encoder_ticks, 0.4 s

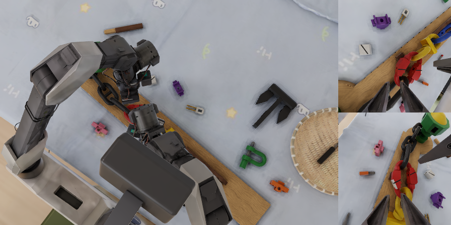R joints 63 132 -102 30 -17 -50, 252 103 89, 16 31 -94, 94 23 24, 21. L joints -18 112 -82 48 -7 26, 307 202 90, -19 -17 -97, -66 -71 25, 21. Camera 167 -38 1190, 15 11 -98, 58 -82 0
2762,3547,883,2391,1859,1477,21,1842,3321,1118,2598,1967,2339,21

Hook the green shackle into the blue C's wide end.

2732,3505,908,2427,1849,1671,28,1846,3138,1273,2510,2023,2215,20
